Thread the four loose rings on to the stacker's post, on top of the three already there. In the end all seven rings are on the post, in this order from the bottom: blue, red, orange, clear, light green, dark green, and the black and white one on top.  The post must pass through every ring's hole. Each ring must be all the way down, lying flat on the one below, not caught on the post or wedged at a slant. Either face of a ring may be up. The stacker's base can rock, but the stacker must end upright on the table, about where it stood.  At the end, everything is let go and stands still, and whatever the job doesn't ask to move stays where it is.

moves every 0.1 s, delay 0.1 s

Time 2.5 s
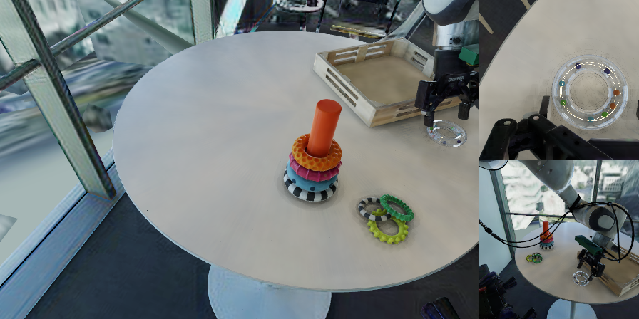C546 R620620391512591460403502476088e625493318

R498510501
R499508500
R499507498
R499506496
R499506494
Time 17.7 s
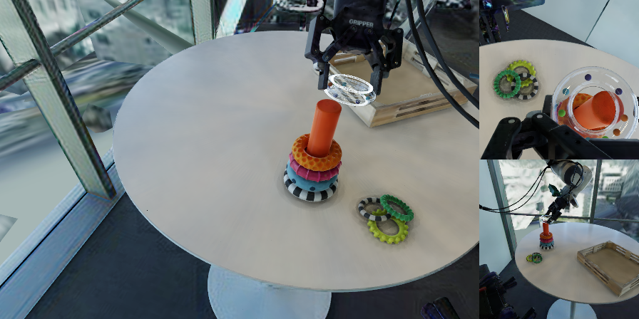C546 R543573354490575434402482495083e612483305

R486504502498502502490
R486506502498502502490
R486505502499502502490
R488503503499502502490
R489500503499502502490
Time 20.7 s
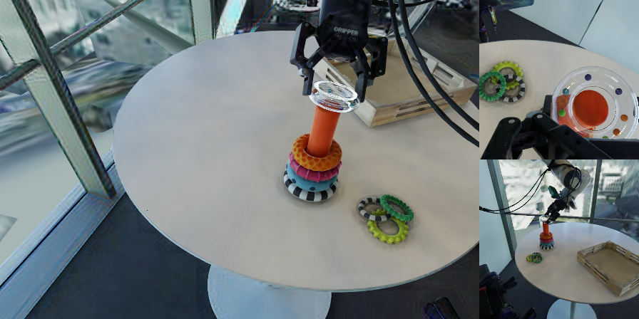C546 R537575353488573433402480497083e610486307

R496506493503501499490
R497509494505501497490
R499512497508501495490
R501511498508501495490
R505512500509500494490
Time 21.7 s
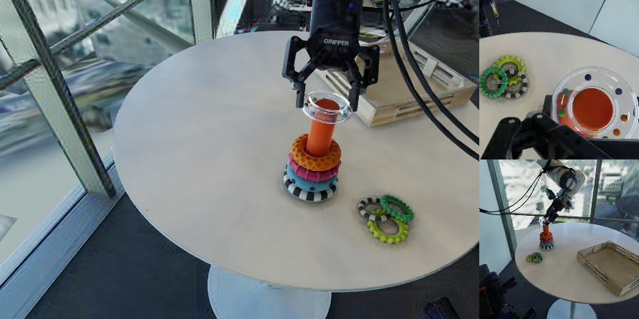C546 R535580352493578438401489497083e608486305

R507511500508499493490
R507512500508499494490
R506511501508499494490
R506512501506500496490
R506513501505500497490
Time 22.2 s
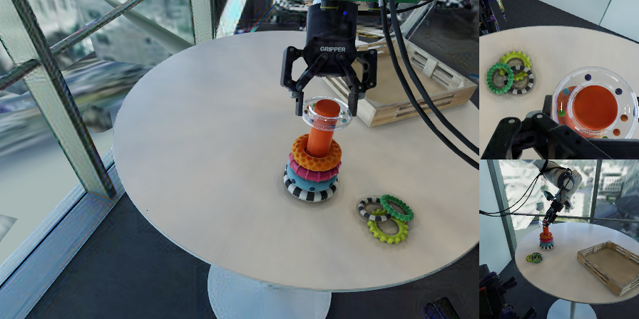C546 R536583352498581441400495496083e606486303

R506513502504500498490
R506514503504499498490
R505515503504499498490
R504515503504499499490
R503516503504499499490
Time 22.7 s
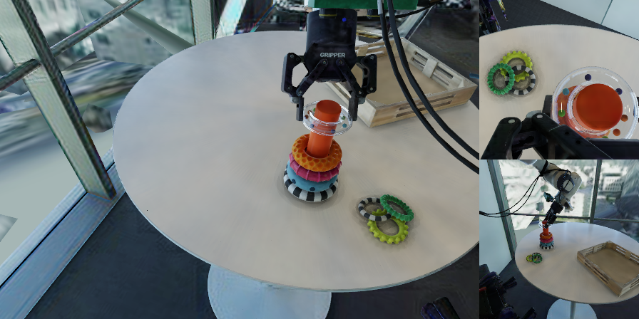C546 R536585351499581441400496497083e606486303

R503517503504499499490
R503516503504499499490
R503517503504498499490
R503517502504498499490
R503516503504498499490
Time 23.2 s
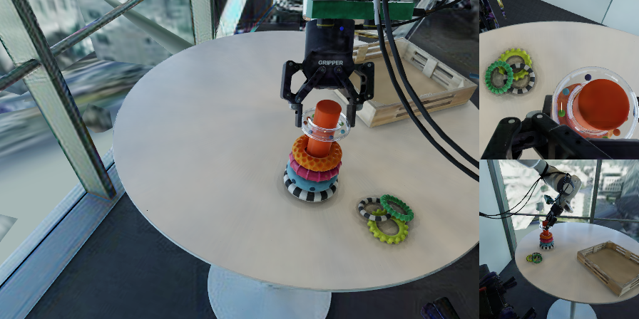C546 R536589352499581441400497497083e605487304

R503516503504498499490
R503516503504498499490
R503515503505498500490
R503516503505498500490
R503516503504498500490
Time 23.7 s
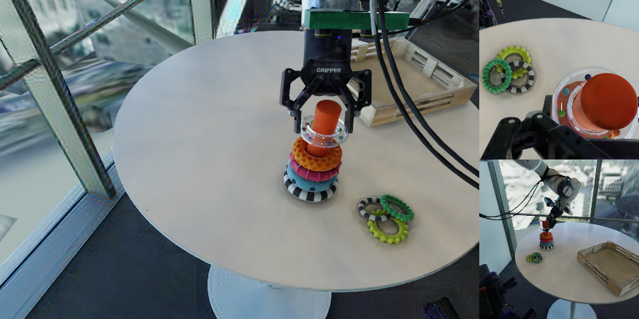C546 R536592352499581441400497498083e605489305

R503515502504497500490
R503516502504497500490
R503517503504497500490
R503516503504497500490
R503513503504497500490
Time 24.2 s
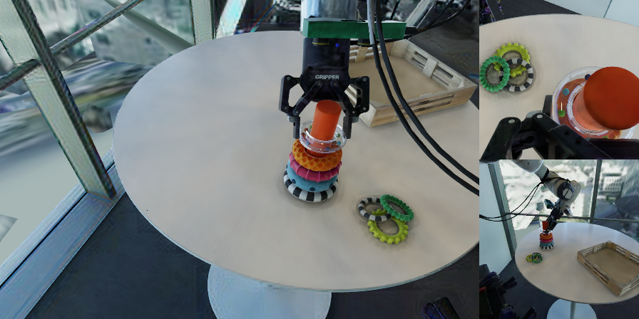C546 R536595352499581441400497498083e604490305

R503510503504497500490
R503508503505497500490
R503507503505497500490
R503506502504498500490
R504503500502498500490
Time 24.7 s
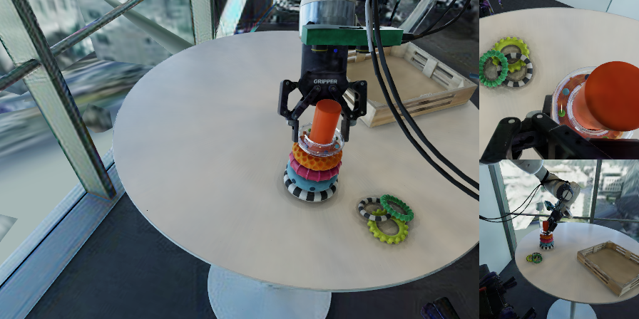C546 R536598352500582443400497497083e603490305

R504500500
R504498500
R503497500
R502497499
R500497499
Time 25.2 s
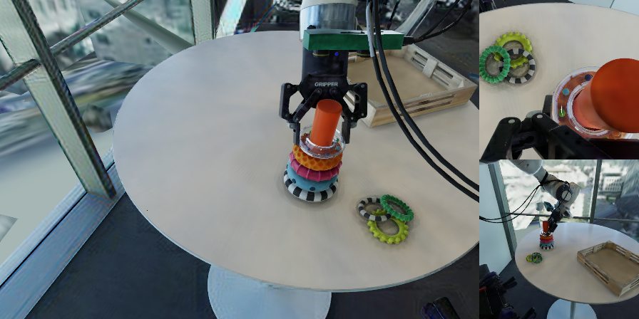C546 R537598352500583444400497495083e603490305

hold
hold
hold
hold
R500501499500500500514
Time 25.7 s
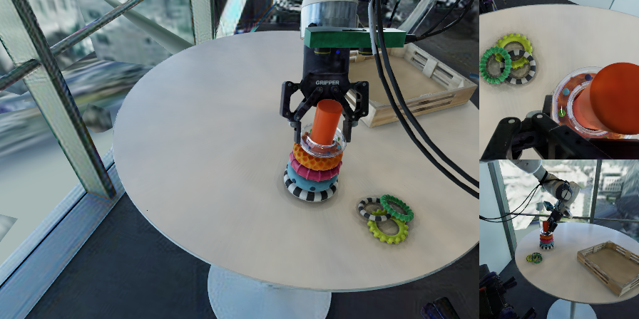C546 R537598352500583444400497495083e603489304

R499501500500500500505
R499501500500500500505
hold
hold
hold
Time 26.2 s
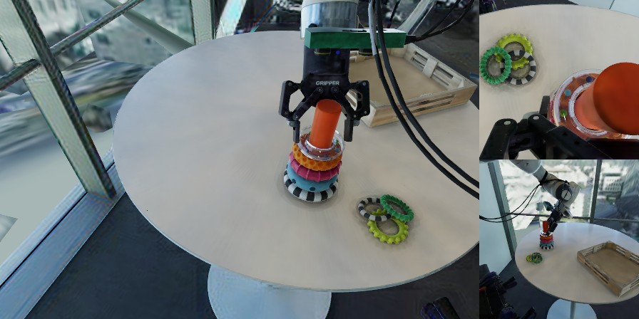C546 R537598352500583444400497495088e603489304

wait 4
R500491503
R500482507
R500465513
R501449518
R504437519
R507432519
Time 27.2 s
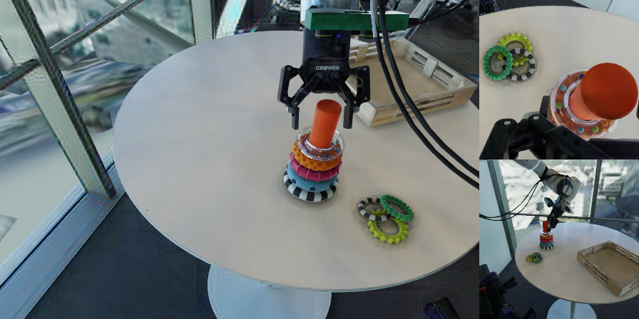C546 R536590355500584445400496494088e604487304

R517445504501502498500
R525459489505503497500
R530472477506503497500
R534483465507504497500
R536491458508504498500
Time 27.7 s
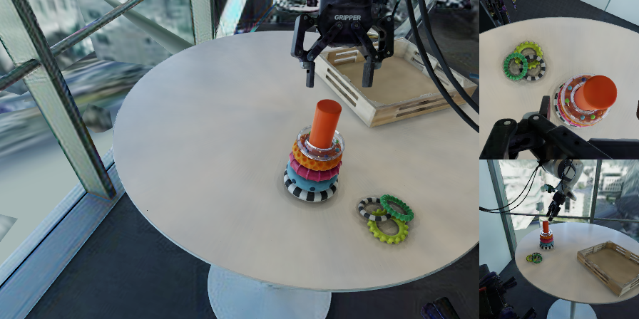C546 R541573357499586450400497495088e609479299

R539497454509504498500
R533499462507504498500
R534500462507504498500
R534502462509504499500
R536503460510505499500
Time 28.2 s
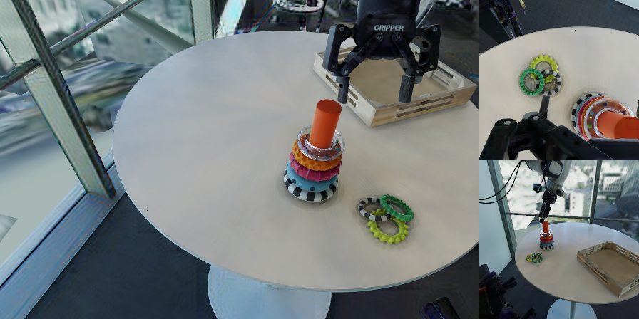C546 R551572344499591458400498497088e618464284

R530501467508504499500
R529507468509504499500
R528515470511505499500
R529523468512505499500
R523518473509505499500
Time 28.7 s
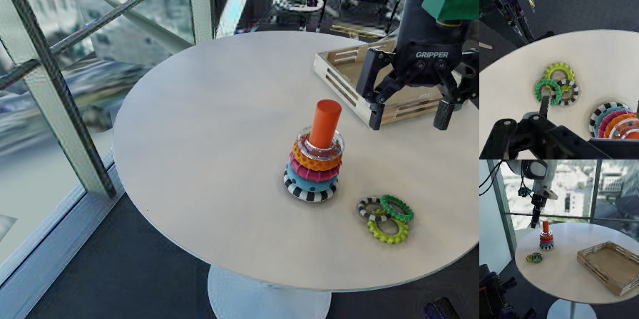C546 R560576334499595469400499500088e626457271

R518523478509505499500
R513529485510505500500
R512537487511505500500
R509530490508504499500
R506532493507504499500
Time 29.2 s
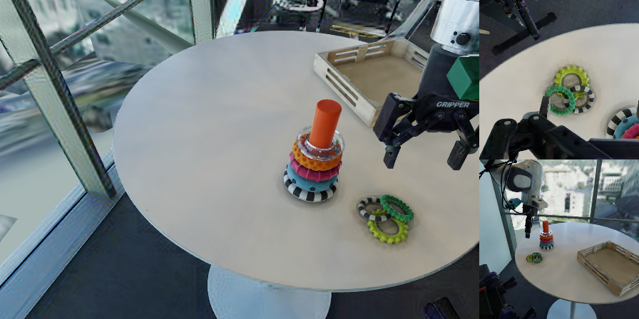C546 R565588327498598481400499503088e630454265

R502535498508504499500
R500542501509504499500
R499536500506504499500
R499539500506504499500
R498542502506504499500
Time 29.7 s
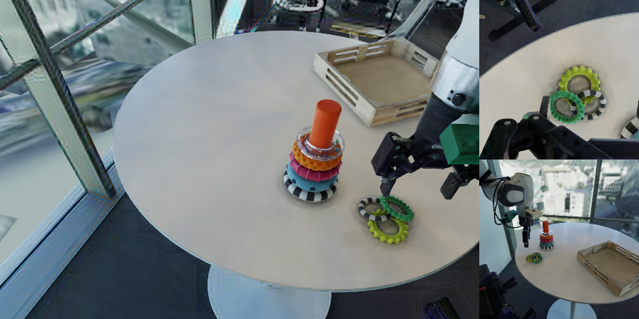C546 R567600325498600492400499505088e627455267

R498544503507504499500
R498544502505504499500
R498540502503504499500
R499531504502503499500
R500526507501503499500
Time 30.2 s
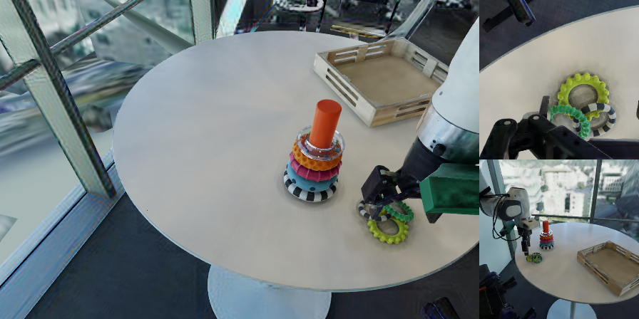C546 R566614324498600499400499507088e620459274

R500522508501503500500
R499519509
R499518509
R499513508
R498513509
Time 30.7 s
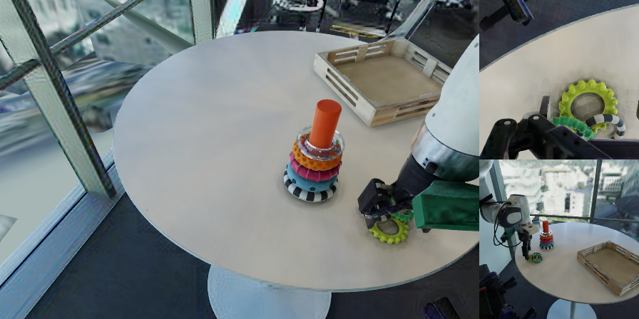C546 R567620324498600500400498508088e616462278

R498512510
R498513511
R498515512
R498513511
R498511511
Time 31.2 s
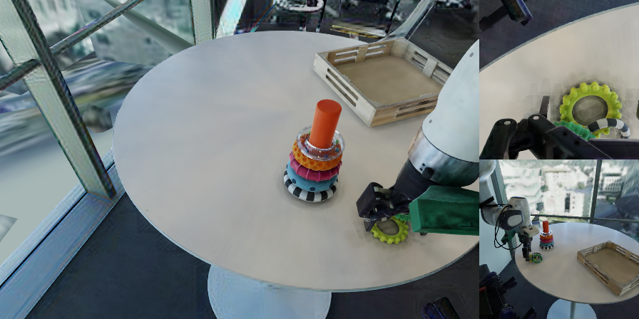C546 R567623325498600500400498508088e614464280

R498508510
R498506510
R498505509
R499505509
R499505508
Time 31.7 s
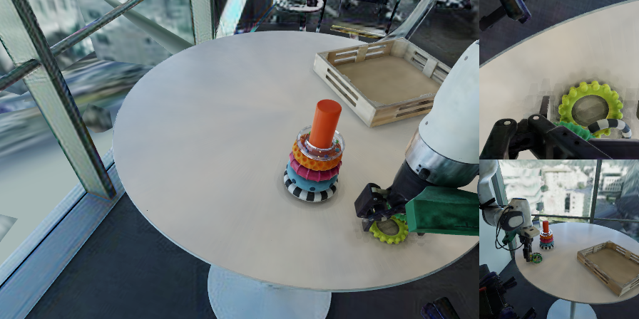C546 R567624326498600501400498508088e613465281

R499505505
R499503502
hold
hold
R500498498
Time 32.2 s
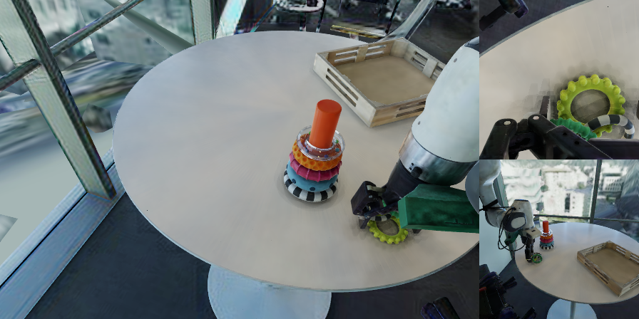C546 R566626328498600501400498510088e612466283

R501498499
R501498499
R502498499
R501498499
R501498499
R501498499
R501498499
R501498499
R501498499
R501498499
R502499498
R502499498
R501500499
R501500499
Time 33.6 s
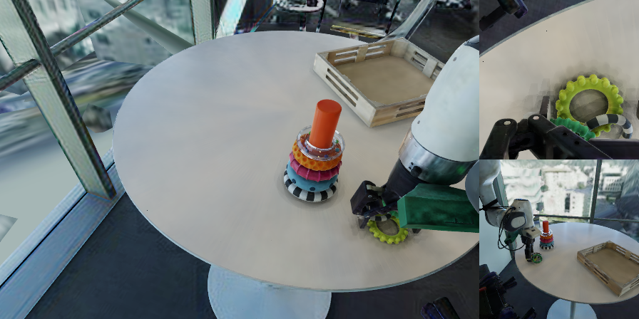C546 R566625328498600501400498510088e612466282

hold
R501500499499500500460
R501500499500500500460
R501500499500500500460
R500500500500500500460
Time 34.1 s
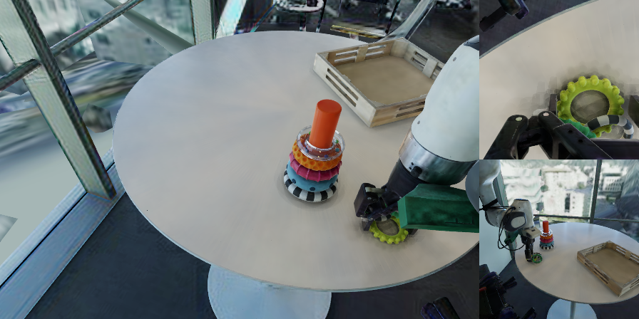C546 R566625328499600500400499510070e612466282

R500500500500500500460
R500500500500500500460
R500500500500500500460
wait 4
R499495493
R499490486
R498483478
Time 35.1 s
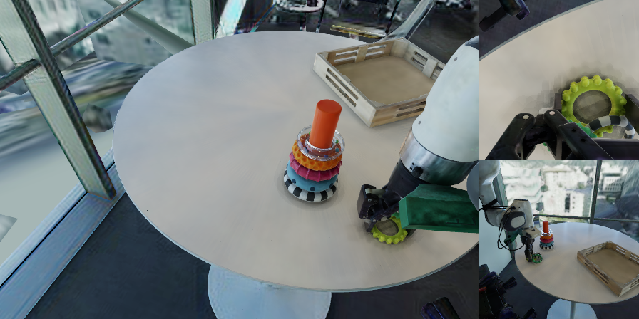C546 R566625327499600500400499510066e613465281

R498478473
R498469471498503501490
R498461471496505502490
R498451479493509505490
R498443487492511506490
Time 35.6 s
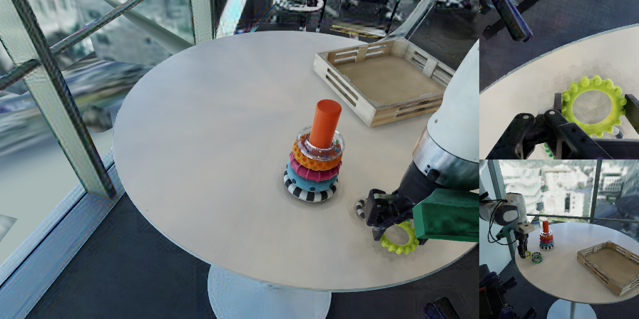C546 R565617318499600498401499512066e618460273

R494436505491512507490
R489433518490513508490
R481433530491512508490
R474435538491510508490
R469439544491510507490
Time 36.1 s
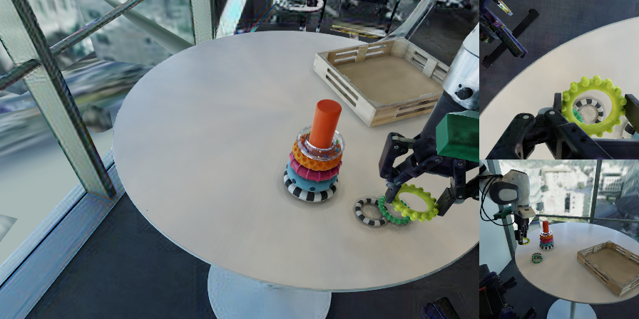C546 R562590322489599487405493530066e631454262

R466443547490510507490
R466456546490510507490
R466467545490511506490
R467478544490511505490
R472491534491508504490
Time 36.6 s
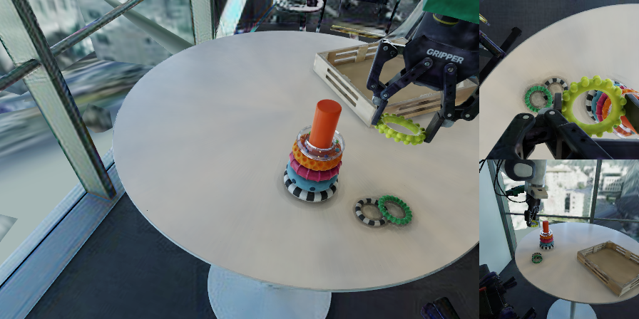C546 R554572335480596481409489541066e632454263

R471500537491508504490
R470505539491508504490
R469506541491509504490
R471506539492508504490
R474508534493507504490
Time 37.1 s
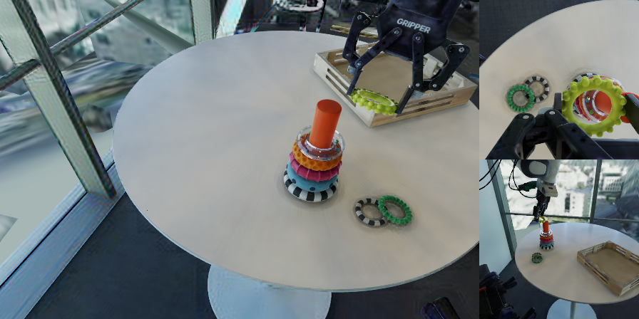C546 R547569345474593475414489550066e627457272

R476509529494506504490
R479510524495505503490
R481509521495504503490
R483508518496503502490
R485509515496503502490
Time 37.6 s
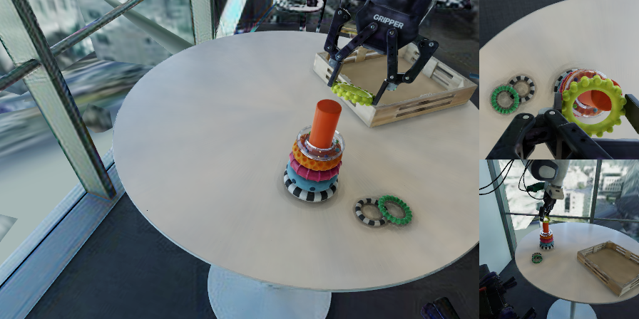C546 R543571352471592473417489554066e623460279

R486510512497503502490
R487512509497502502490
R487512508498502502490
R488510509498502502490
R488508509498502502490
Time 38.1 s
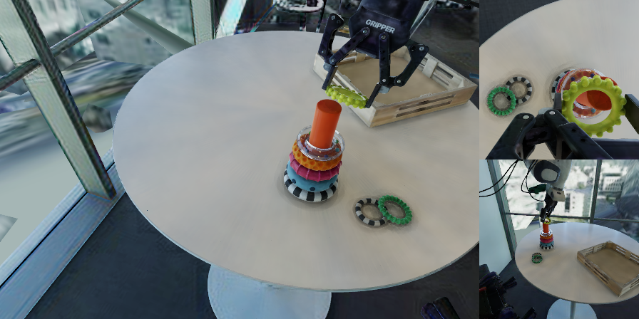C546 R542573353471591472417491555066e621462281

R487506509499502502490
R488505509499502502490
R488504509499502502490
R488504508499502502490
R490505507
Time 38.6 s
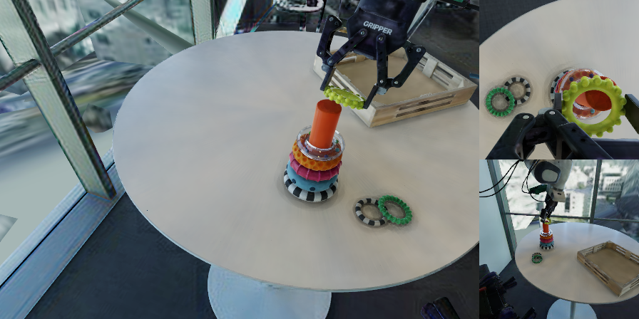C546 R540574354470591471418490556066e620463282

R493504505
R496503504
R498501502
hold
R501498500
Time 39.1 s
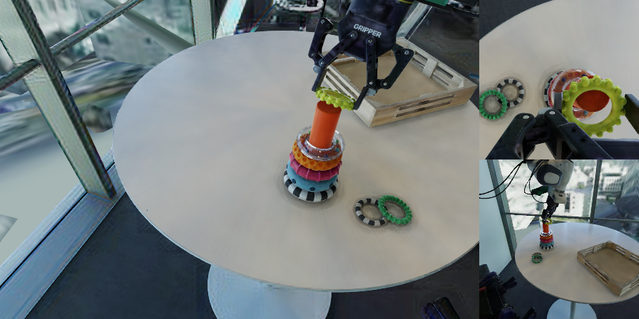C546 R538576356469590471418490557066e619464284

R501498500
R501498500
R501499499
R501499499
R501499499
R501499499
R502499499
R502499499
R502499499
R502500498
R502501498
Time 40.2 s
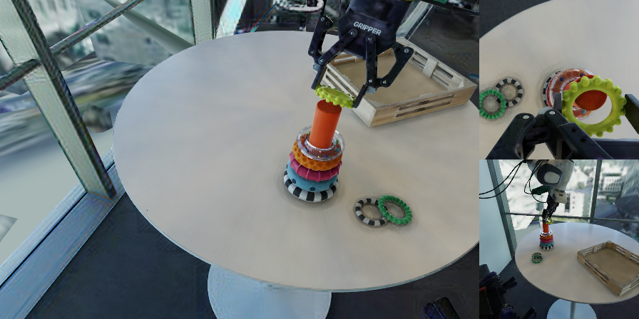C546 R538575356468590471418490557066e619464284

R502501498
R502501498
R502501498
hold
hold
hold
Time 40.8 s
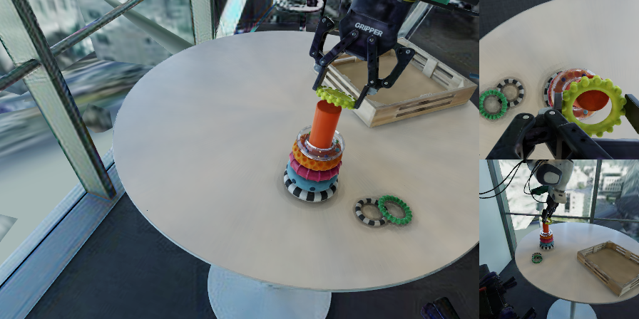C546 R538575356469590471418490557066e619464284

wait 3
R497500498
R495500496
R494500495
R493501493
R492501493
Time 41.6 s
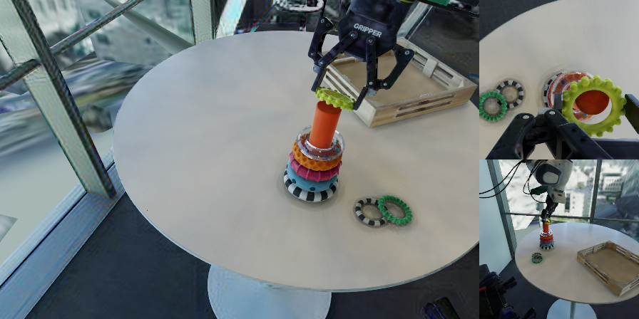C546 R538575355469590471418490557066e619464284

R492501492
R493502493501500499490
R493503493502500498490
R496505496506500494490
R499508498509500491490
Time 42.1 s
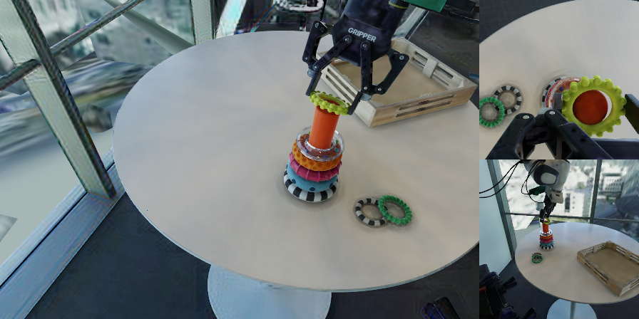C546 R535576353469591472418490557066e619463283

R501507499509500491490
R502508499509500490490
R504508502510500489490
R506508503510500489490
R505509503510500489490
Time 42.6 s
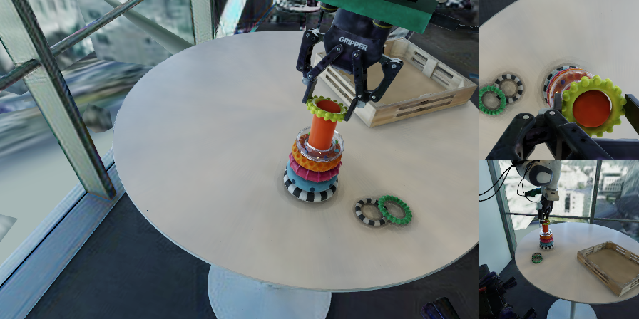C546 R535579352481597484417493555066e617463280

R505510503511500489490
R504509503510500490490
R503510502509500490490
R503510502509501491490
R503509503508501492490
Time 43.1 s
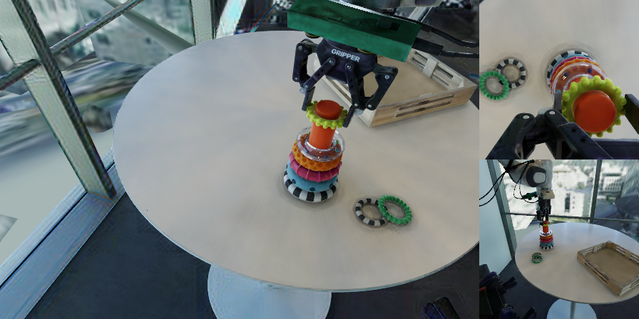C546 R535582352491599495416496555066e615463279

R502511503506500494490
R502512503503500496490
R502511504502500497490
R502513506
R502514506
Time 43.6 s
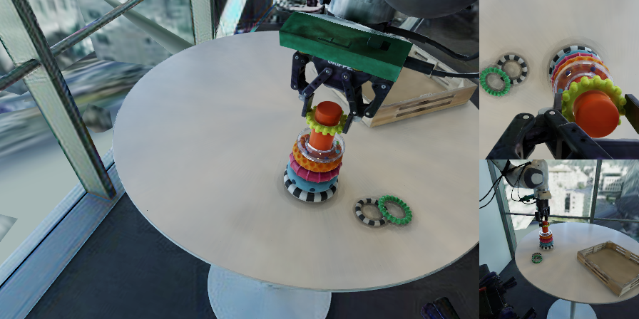C546 R536584352496600500417497555066e614463278

R501514506
R501515505
R500515505
R500514505
R500514505
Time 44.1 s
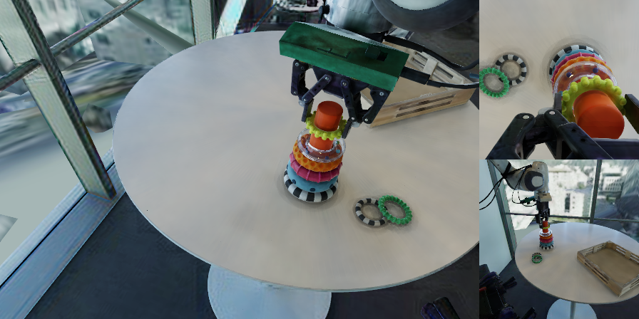C546 R536587352496600500417497555066e613464279

R500515505
R500514505
R500515504
R500515504
R500514504
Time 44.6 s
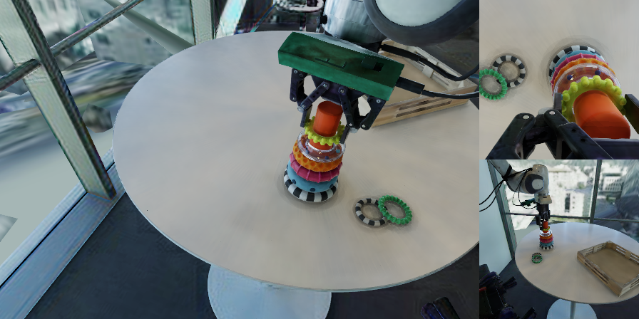C546 R536590352496600500417497555066e612465280

R500511504
R500509505
R500507505
R500506505
R500506505
R500506505
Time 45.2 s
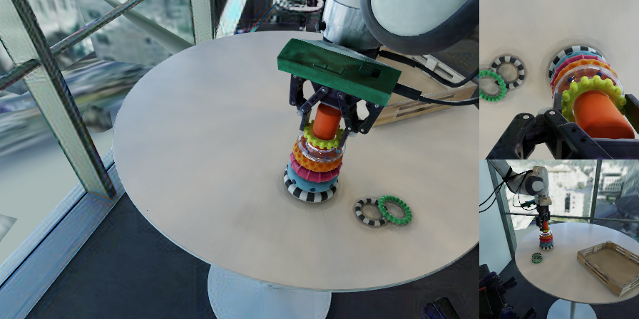C546 R536592352496600500417497555066e611465280

R500506504
R499504504
R498502503
R498500503
R498499503
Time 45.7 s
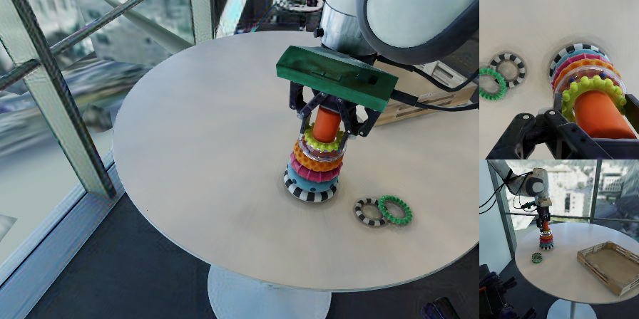C546 R536593353498600501416497555066e610466280

R499499502
hold
hold
hold
hold
R501499499499500500522
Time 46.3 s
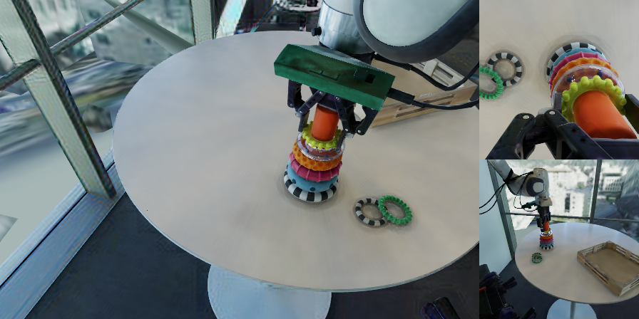C546 R536593353497600501416497555066e610466281

R501499499499500500522
R501499499499500500522
R501499499499500500515
R501499499499500500506
hold
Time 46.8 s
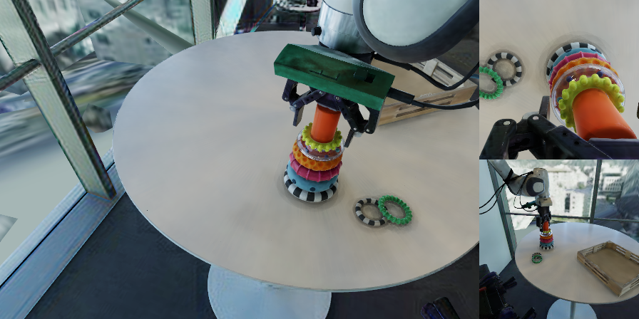C546 R536593353497600501416497555088e610466281

hold
hold
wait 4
R499491498
R499482498
R500464498
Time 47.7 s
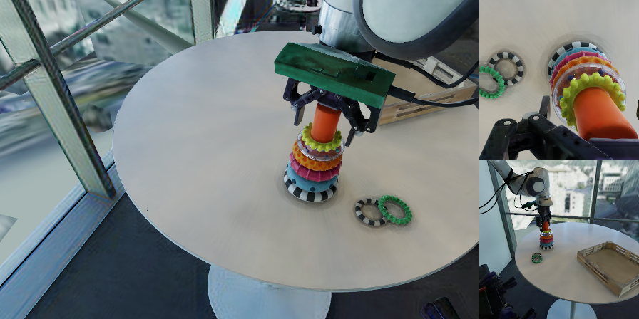C546 R536592354498600501417498555088e610466280

R500450498
R502439497
R503435497
R513444493501502500500
R522455489501505500500
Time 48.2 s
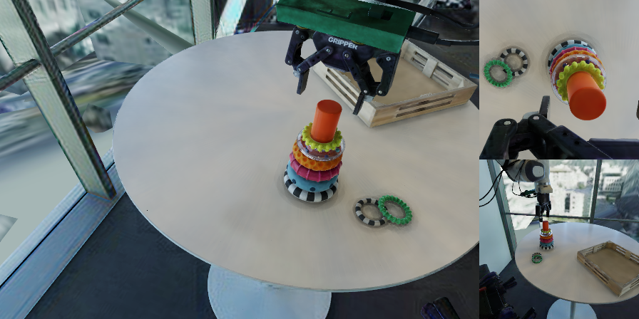C546 R535574354497600500417498555088e616462276

R532483485501509499500
R539507482500512499500
R542524480500513499500
R543532480501513499500
R541533481502513500500
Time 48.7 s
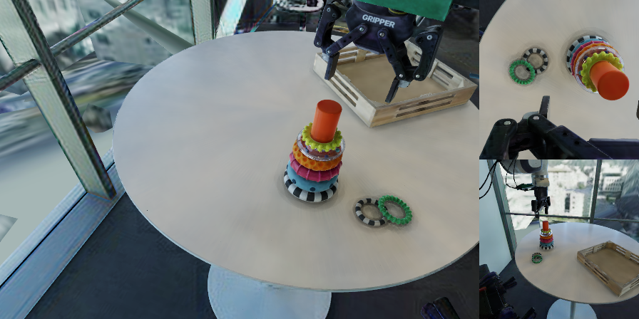C546 R547571349499600498424501565088e623457270

R540532480503513501500
R539531480504512501500
R539530480504512502500
R539529481504511501500
R539530482504511501500
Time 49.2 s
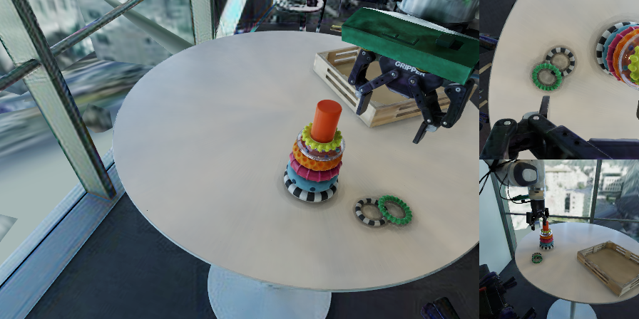C546 R558582343500600497433502574088e626456268

R538532483504511501500
R536533483504511501500
R531537485503513501500
R526540487503515501500
R521541490503515501500
